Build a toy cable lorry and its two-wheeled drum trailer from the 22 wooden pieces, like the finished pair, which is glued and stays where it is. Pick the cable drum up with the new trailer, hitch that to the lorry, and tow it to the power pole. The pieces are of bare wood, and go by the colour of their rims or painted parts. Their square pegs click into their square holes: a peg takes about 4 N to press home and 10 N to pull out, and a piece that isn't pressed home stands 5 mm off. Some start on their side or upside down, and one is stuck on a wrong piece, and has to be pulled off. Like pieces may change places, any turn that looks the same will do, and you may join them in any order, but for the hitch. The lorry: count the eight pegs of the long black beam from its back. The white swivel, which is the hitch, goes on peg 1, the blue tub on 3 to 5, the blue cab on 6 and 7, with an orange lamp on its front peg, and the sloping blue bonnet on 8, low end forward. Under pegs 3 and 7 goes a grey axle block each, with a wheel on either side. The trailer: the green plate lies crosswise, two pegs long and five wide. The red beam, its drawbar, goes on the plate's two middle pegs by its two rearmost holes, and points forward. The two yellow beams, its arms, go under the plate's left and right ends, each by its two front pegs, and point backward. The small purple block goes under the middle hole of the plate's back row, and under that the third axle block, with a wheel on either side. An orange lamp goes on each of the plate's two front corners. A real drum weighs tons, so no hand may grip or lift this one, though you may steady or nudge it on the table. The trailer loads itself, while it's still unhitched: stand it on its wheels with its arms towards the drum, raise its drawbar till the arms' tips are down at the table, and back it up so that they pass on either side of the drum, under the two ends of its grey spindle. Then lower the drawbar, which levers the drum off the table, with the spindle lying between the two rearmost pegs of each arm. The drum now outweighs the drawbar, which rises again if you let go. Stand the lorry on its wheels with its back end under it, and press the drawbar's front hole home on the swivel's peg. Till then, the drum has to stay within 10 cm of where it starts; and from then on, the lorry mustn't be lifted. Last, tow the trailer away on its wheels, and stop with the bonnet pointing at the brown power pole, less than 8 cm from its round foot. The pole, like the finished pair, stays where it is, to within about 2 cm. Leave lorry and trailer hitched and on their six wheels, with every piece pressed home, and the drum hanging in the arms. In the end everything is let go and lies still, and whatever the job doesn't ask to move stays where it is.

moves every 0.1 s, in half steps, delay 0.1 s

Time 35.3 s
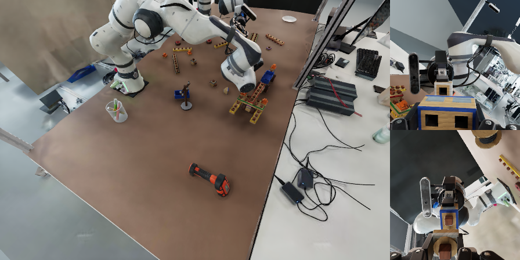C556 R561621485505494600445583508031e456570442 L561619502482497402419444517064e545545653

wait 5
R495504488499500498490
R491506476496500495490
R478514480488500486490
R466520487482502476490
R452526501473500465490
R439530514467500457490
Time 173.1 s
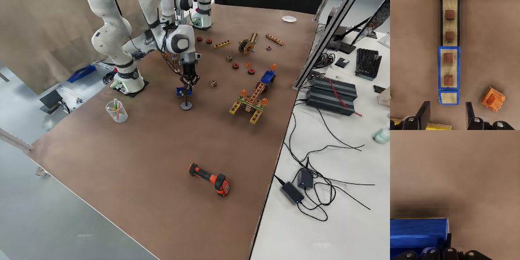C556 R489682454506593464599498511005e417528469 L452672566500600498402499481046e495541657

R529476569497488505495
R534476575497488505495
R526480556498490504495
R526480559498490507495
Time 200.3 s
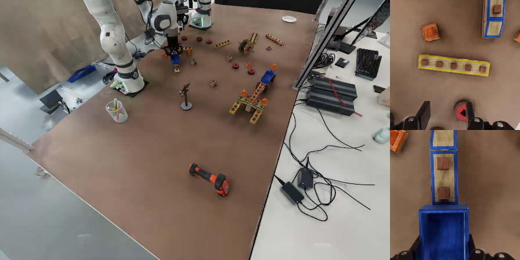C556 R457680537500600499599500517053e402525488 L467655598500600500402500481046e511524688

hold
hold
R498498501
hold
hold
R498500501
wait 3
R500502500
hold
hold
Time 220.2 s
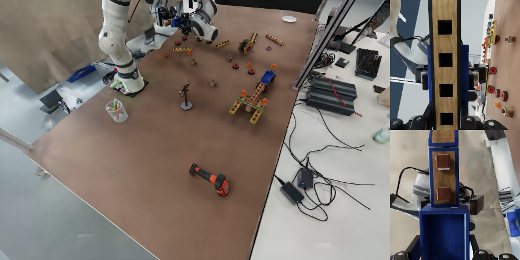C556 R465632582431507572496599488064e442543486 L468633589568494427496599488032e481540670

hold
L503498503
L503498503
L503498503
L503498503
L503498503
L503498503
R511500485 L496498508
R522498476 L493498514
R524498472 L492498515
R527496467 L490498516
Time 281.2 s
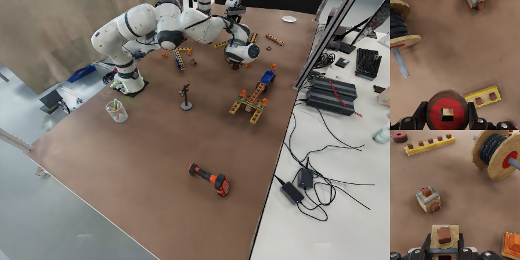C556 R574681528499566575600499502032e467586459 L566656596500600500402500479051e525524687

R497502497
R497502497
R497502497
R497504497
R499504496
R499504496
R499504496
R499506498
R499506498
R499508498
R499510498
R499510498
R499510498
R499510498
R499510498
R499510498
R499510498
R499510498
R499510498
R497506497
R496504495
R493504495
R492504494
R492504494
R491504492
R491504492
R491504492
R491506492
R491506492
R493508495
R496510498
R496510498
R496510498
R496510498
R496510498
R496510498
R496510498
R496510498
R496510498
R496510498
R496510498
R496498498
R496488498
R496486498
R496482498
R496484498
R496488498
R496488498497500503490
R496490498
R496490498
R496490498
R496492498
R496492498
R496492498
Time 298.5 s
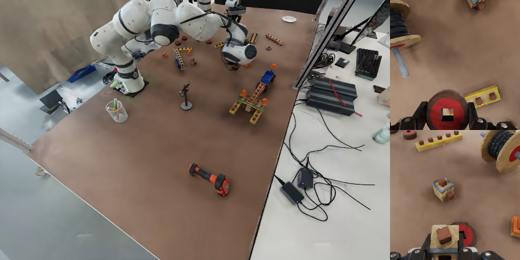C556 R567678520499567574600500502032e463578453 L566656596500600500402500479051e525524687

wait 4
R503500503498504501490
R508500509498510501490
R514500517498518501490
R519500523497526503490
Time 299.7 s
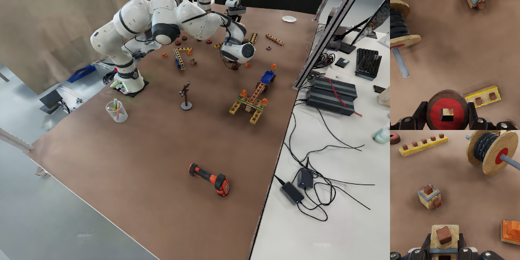C556 R572679524507567574600498492032e464578455 L566656596500600500402500479051e525524687

R496498508498518504490
R494500505497516505490
R490500501497514505490
R489500499497510505490
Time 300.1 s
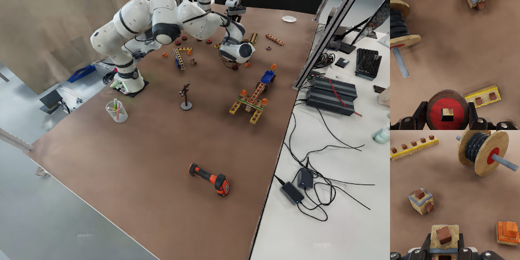C556 R574679526512566574599499486032e464578455 L566656596500600500402500479051e525524687

R487498497497508505490
R487498497497506505490
R489498496497506505490
R489498496497506505490
R489500496497506505490
R489500496498506504490
R489500496498506504490
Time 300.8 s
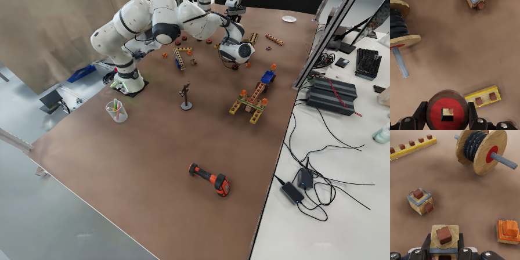C556 R573680526512566574599499484032e464578455 L566656596500600500402500479051e525524687

R489500496497506503490
R489498496
R491496495
R493498495
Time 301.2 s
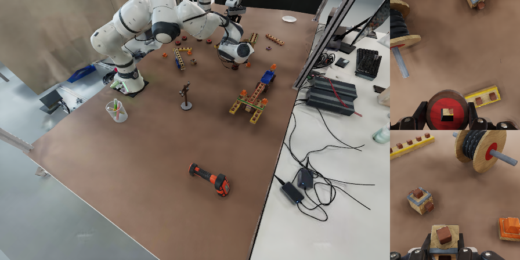C556 R573680526513567573598500482032e464576456 L566656596500600500402500479051e525524687

R498500494
R501502494
R500504497
hold
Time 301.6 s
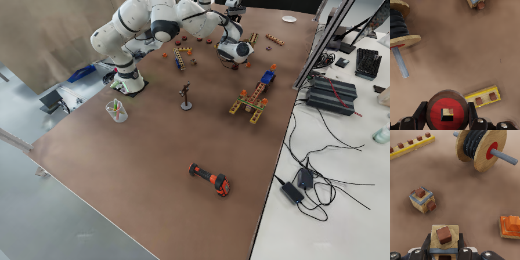C556 R572680525513568572598501481032e463575455 L566656596500600500402500479051e525524687

R503502503
R504502505
R504500505
R504500505
R504502505
R504500505
R504502505
R503502503
R504502502
R504502502
R504502502
R504502502
R504502502
R504502502
R506502501
R504500499
hold
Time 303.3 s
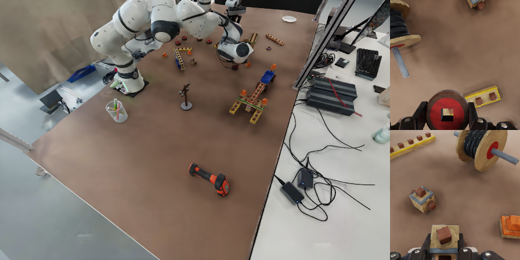C556 R572680526513568572598501481032e463576455 L566656596500600500402500479051e525524687

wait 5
R500500500
hold
R500502500
hold
hold
R500502500
hold
R500502500
hold
R500504500
hold
hold
hold
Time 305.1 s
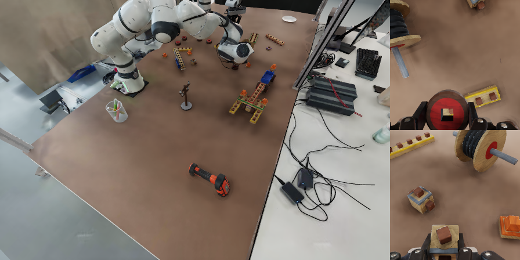C556 R572681526514567573598500481032e463576455 L566656596500600500402500479051e525524687

R499504498
hold
R499504498
R499504498
R499506498
R500506497
R500506497
R502504499
hold
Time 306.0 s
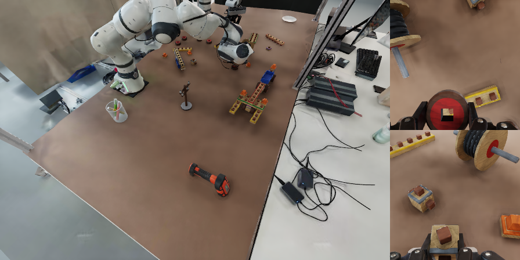C556 R572682526513567573598500482032e464577455 L566656596500600500402500479051e525524687

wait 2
R502502499
R500504500
R500508500
R500508500
R502510499
R502508499
R499514498
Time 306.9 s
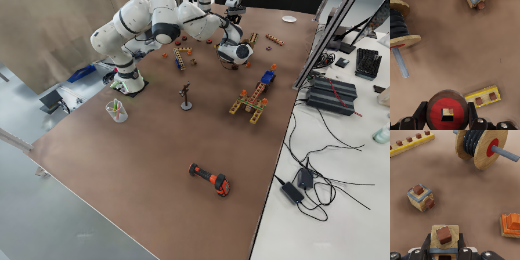C556 R572682526513567573598500482032e464577455 L566656596500600500402500479051e525524687

R497520497
R496524495
R493530495498498501490
R493532495
R492536494497500503490
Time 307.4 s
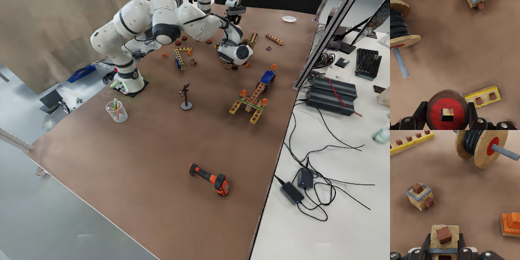C556 R572683526513567573598500482032e464578455 L566656596500600500402500479051e525524687

R492536494
R491542492
R488548492
R488552492495500504490
R488552492
R488552492
R488552492
R488552492
R488552492
R488552492
R488552492
R488552492
R491540492
R493526495497500503490
R495514497
R499500498498500501490
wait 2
R499500498500500503516
R499500498500500503516
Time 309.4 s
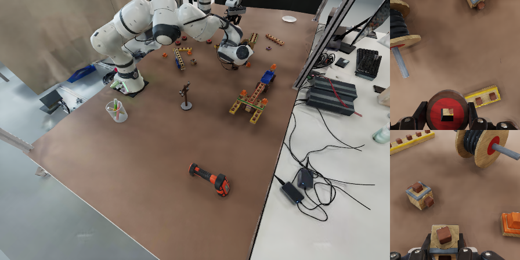C556 R572684526513567573598500482032e464578455 L566656596500600500402500479051e525524687

R499500498500500503516
R497500500500500503509
R496500501
R496500501
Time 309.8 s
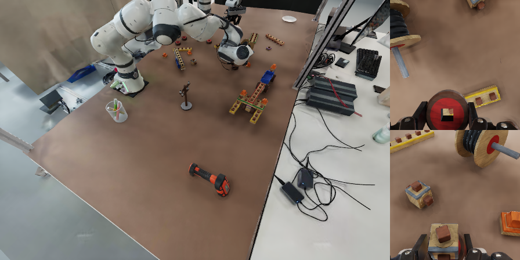C556 R573684526513568572598500482048e464578455 L566656596500600500402500479051e525524687

R496498501
R496498501
hold
hold
hold
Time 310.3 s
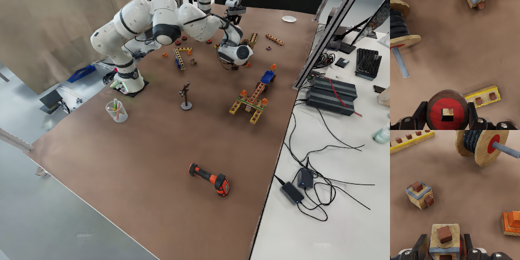C556 R572684526513568572598501482048e464578455 L566656596500600500402500479051e525524687

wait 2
R498488486
R495476473
R483458452497500500500
R469444435494500499500
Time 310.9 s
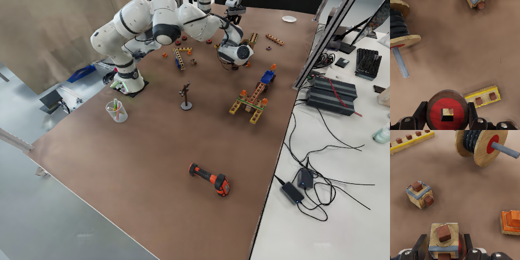C556 R573683524513568572598501482048e463577455 L566656596500600500402500479051e525524687

R464448441493500501500
R437454443485498504500 L500502487
R414464450478498505500 L501504476497500500490
R395470449471498506500 L502506465
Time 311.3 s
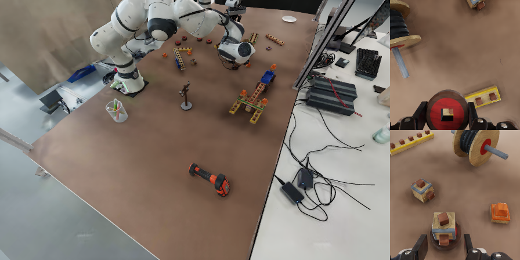C556 R570676516513571570598500482048e460570453 L566656595500600499402500479051e525524686

R410478461475500505500 L501508470
R408478455473502505500 L503512453496500498490
R407480448470502504500 L506516438495500497490
R397480440466502503500 L508518423493500495490
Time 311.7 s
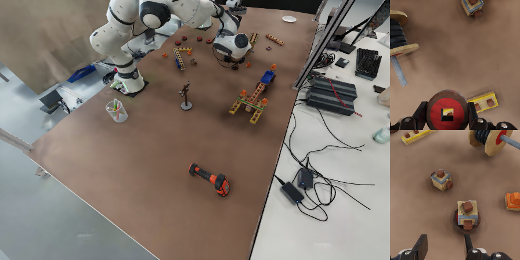C556 R561673512509577563599502483048e455560454 L566656591499600498402499480051e527525684

R418484451473502502500 L507518434493498495490
R415480451472504500500 L507520421491498495490
R411480449470504502500 L507522408488498495490
R404480445467502501500 L507524393488498495490
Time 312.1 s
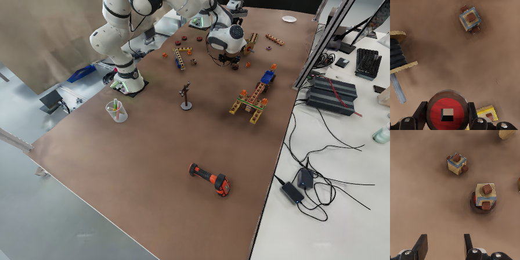C556 R550669505506585552599503483048e447549457 L567658582500600496402499481051e533527679

R417484454473502499500 L505522410489496496490
R417482454472502500500 L506524404489496496490
R413480452470502499500 L510524400488496495490
R407480448466502500500 L511524389486496493490
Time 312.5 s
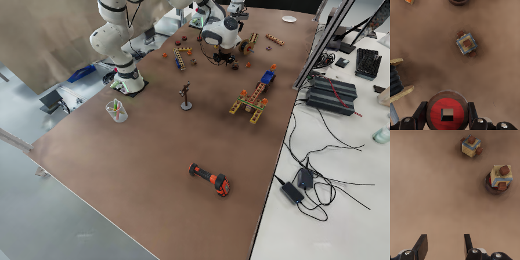C556 R542667499504590543598503483048e440542460 L567659572500600493402498481051e538530673

R421482459473502499500 L510522409489496493490
R419480459473502499500 L509524404488498495490
R414480457472502500500 L510524400488498495490
R406480450469500500500 L511524389486498493490
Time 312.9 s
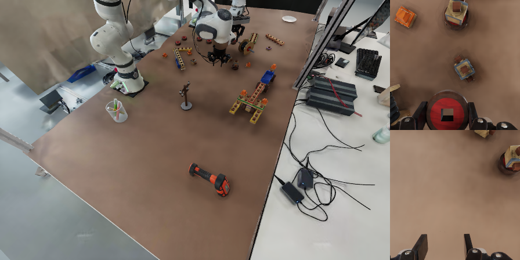C556 R532664493503595531598503482048e432535465 L568661560501599489402499481051e543535667

R420484460474500501500 L510520406489496493490
R415482461474500501500 L509522401488496495490
R417482463474500501500 L509522404488496495490
R417484463476500502500 L510520403486498493490
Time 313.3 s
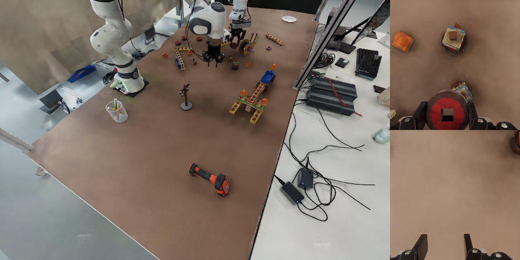C556 R524661487502598519598502482048e423530469 L569663549501599485402499481051e546540660

R429486471480500501500 L509518420489498493490
R434488474483498501500 L508520428489498493490
R440490478486498502500 L507520437491496495490
R444492479486498502500 L507520442492496494490
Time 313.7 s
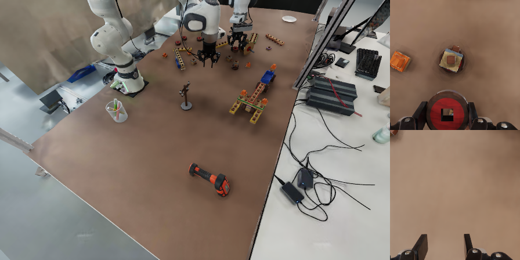C556 R516659483501600510598501481048e416527472 L570665540502598482402498481051e548545655

R448494481488498502500 L505518446492496494490
R453496484490498501500 L503516453492498494490
R459498488490498501500 L502518462492498494490
R460498489490500501500 L501520470492498494490
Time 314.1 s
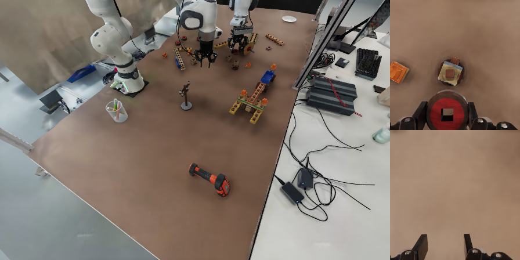C556 R512657480500600505598501481048e412526474 L570667535502598481402498481051e549549652

R461498491491500502500 L504522476492496494490
R461498491493498501500 L500524479494496492490
R466500494493498501500 L502518480494496492490
R472502495 L499512480495498494490
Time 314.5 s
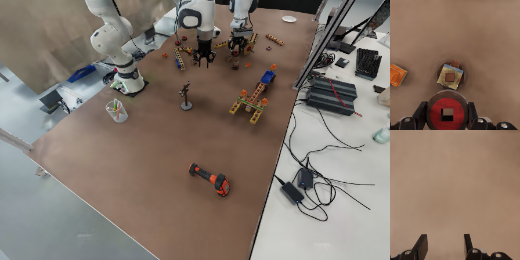C556 R509656479499600501598501481048e410525475 L571670534502598481402498481051e550550650

R475504498 L499504480493498495490
R477506501 L500502482493498495490
R480506501 L500502482493498495490
R480506501 L500502482493498495490
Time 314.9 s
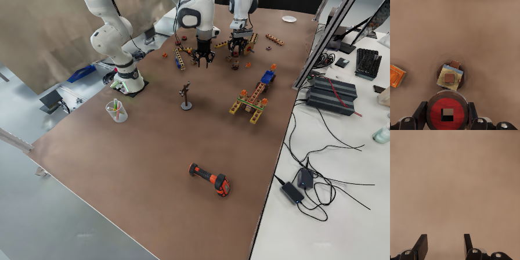C556 R508656478499600500598501481048e409525475 L571671533502598481402499481051e550551650

R483504501 L498502486495498494490
R488502502 L499504490
R496500501 L499502496
hold
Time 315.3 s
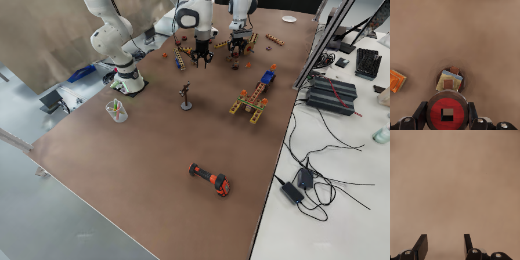C556 R506657478498600499598501481048e407525476 L570671531505598478402501480051e549551649

R504500502
R507502502 L504498502
R507502502
R506502501
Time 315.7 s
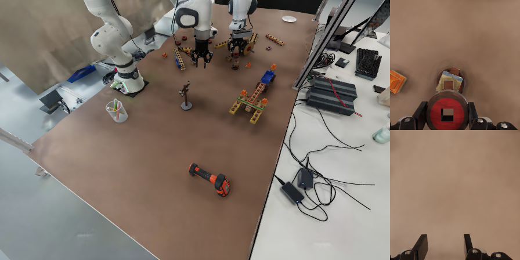C556 R505656478499600499598501482048e407525476 L571671531505597478402501480051e549552649

R506502501
R503504500
R503504500
R502504499
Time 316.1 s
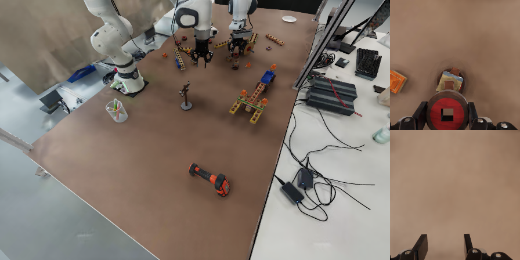C556 R506656478499600499598500482048e407525476 L571671531505597478402501480051e549552649

hold
hold
hold
hold
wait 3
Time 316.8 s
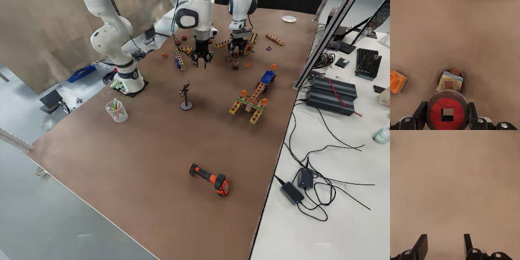C556 R506657478499600499598501482048e407525476 L571671531505597478402501480051e549552649

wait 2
L501498492501502502490
L503498479501504502490
L504500471501506502490
L506504469501508502490
L506510469504508502490
L504514476504508502490
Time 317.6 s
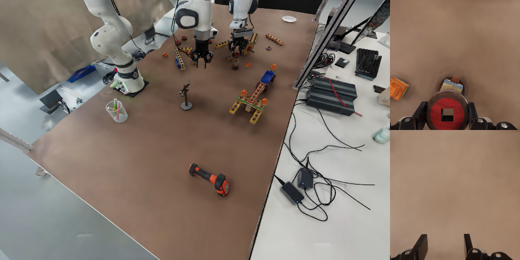C556 R506657478499600499598500482048e407525476 L572669527505597476402501481051e550553648

L502518477504508502490
L503520479504508502490
L500520484504506502490
L499518490504506502490
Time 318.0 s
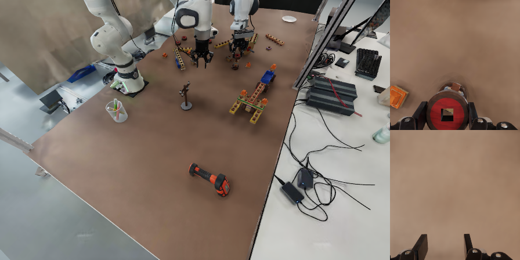C556 R506657478500600499598500482048e407525476 L572670525505597476402501483051e550555646

L498516494504504502490
L496516495506504501490
L497514497506504501490
L497514497506504501490
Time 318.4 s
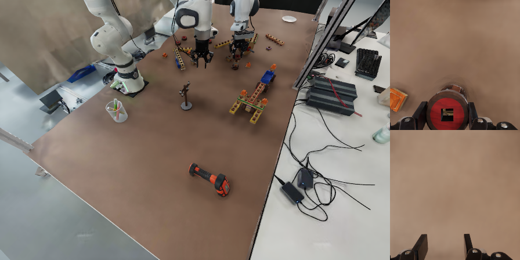C556 R506657478500600499598500482048e407525476 L573671524505597476401500483051e551556646

L497514497504504502490
L497514497504504502490
L497514497504504502490
L497512497504504502490
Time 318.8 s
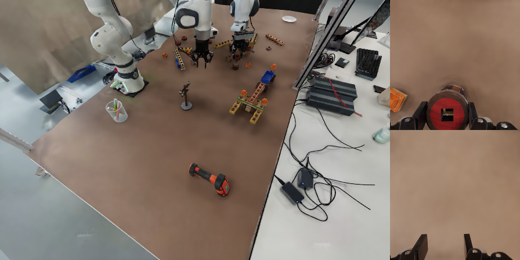C556 R506657478499600499598500482048e407525476 L573671524504597477401500483051e551556645

L497512497
L497508497
L496506498
hold
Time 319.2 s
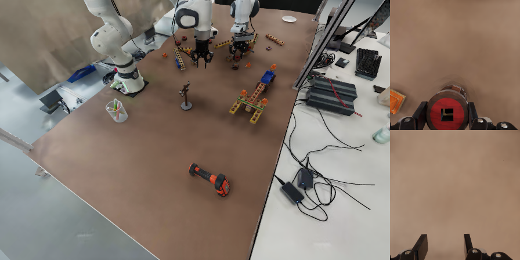C556 R506657478499600499598500482048e407525476 L573673524504597478401500485051e551558644

hold
hold
hold
hold
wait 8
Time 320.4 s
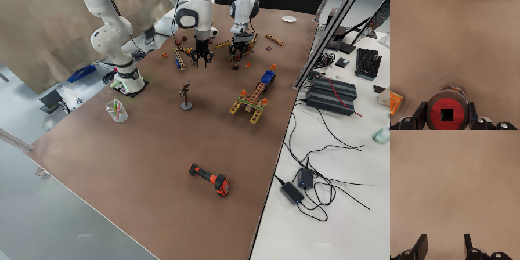C556 R506657478499600499598500482048e407525476 L572673524503597478401500485051e551558644

hold
hold
hold
hold
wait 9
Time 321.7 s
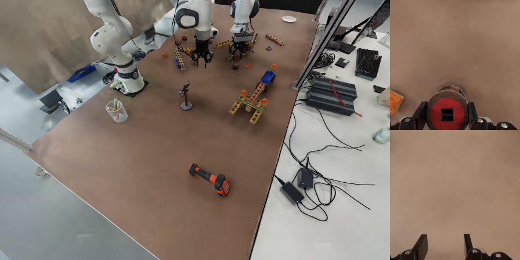C556 R506657478499600499598501482048e407525476 L572673524503598478401500485051e551558644

hold
L503500500
hold
L503502500
L503502500
L503504500
L503502500
L502502499
L502502499
L500502497
L500504497
L500504497
L500504497
L500504497
L500504497
L500506497
L499506496
L501506494
L501508494
L501508494
L501508494
L501508494
L501510494
L501508494
L499508496
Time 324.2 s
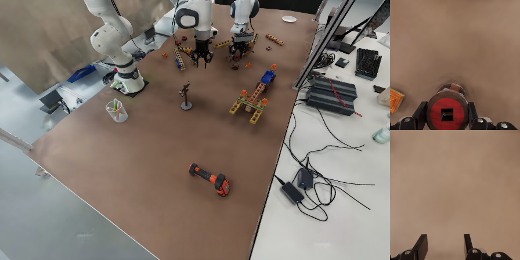C556 R506657478499600499598501482048e407525476 L572674525503598478401500485051e551558644

L500510497
L500510497
L499510498
L500510500
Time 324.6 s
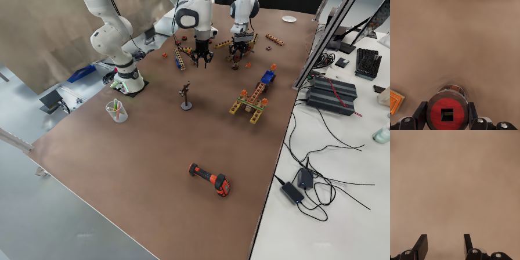C556 R506657478499600499598501482048e407525476 L573673524503597478401500485051e551558644

L500510500
L500498500
L500488500
L500484500
L500482500
L500484500
L500486500
L500488500
L500488500
L500490500
L500490500
L500490500
L500492500
L500492500
L500492500
L500494500
L500494500
L500494500
L500494500
L500496500
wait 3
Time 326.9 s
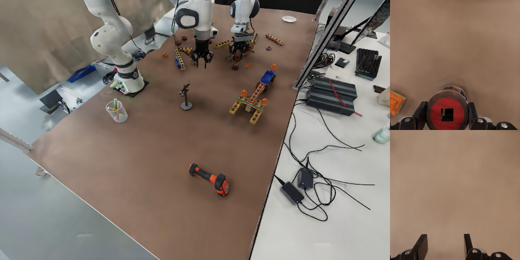C556 R506657478499600499598501482048e407525476 L573673524504597478401500485051e551558644

hold
hold
hold
hold
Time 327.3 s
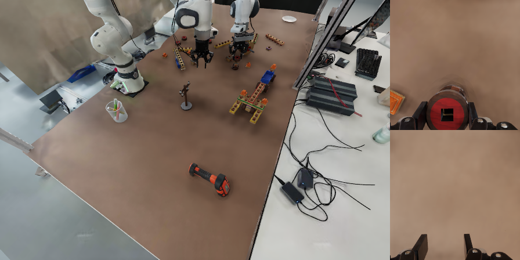C556 R506657478499600499598501482048e407525476 L573673524503598478401500485051e551558644

hold
hold
hold
hold
L500502500
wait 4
L500504500
L500504500
L500504500
L500506500
L500506500
L500506500
L500506500
L500506500
L502506499
L502506499
L500506497
